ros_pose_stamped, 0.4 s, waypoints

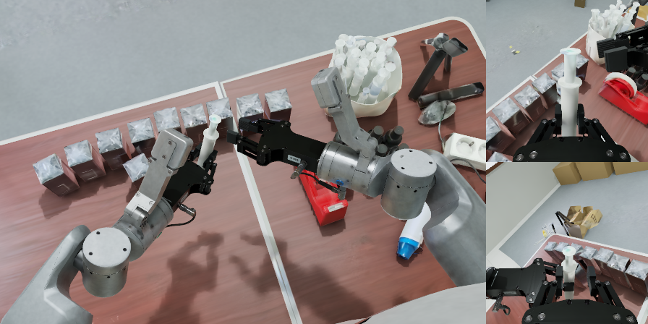R 429 -35 292, 66 71 -24, 56 -68 -47, 31. L 434 30 230, 59 -66 -47, -75 -66 0, 18. Camera 144 56 1012, 31 -10 -94, -31 -95 0
right_pose: {position: {x: 0.4291, y: -0.0346, z: 0.2919}, orientation: {x: -0.777, y: -0.123, z: -0.487, w: 0.379}}
right_gripper: {position: 0.0307}
left_pose: {position: {x: 0.4337, y: 0.0296, z: 0.2304}, orientation: {x: 0.782, y: -0.350, z: 0.471, w: 0.213}}
left_gripper: {position: 0.0178}

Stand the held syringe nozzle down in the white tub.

right_pose: {position: {x: 0.4500, y: -0.0021, z: 0.2858}, orientation: {x: -0.777, y: -0.124, z: -0.488, w: 0.379}}
right_gripper: {position: 0.0320}
left_pose: {position: {x: 0.4336, y: 0.0297, z: 0.2305}, orientation: {x: 0.782, y: -0.349, z: 0.471, w: 0.213}}
left_gripper: {position: 0.0031}
